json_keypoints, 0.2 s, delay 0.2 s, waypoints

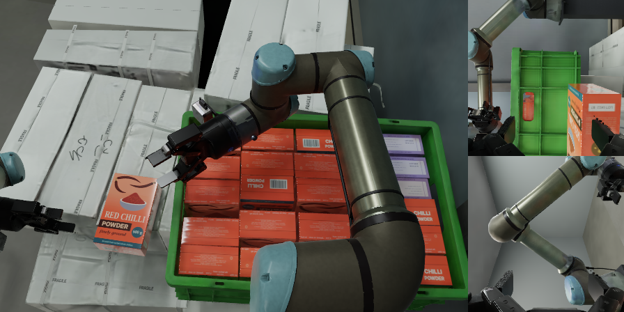R 440 193 341, -73 69 0, 0 -1 -100, 87. L 383 426 107, 9 -100 -1, 1 1 -100, 87. Camera 113 -30 1061, 48 10 -87, 21 -98 0
{"right": {"points": [527.2, 110.9, 340.9, 440.0, 193.5, 394.3, 439.6, 192.8, 286.9]}, "left": {"points": [373.0, 545.4, 108.0, 383.6, 426.4, 53.6, 382.9, 425.4, 160.4]}}

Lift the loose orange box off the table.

{"right": {"points": [527.9, 111.1, 341.0, 440.3, 193.5, 394.3, 440.4, 192.8, 286.7]}, "left": {"points": [371.1, 537.6, 83.7, 381.5, 418.3, 30.0, 381.1, 417.8, 136.4]}}
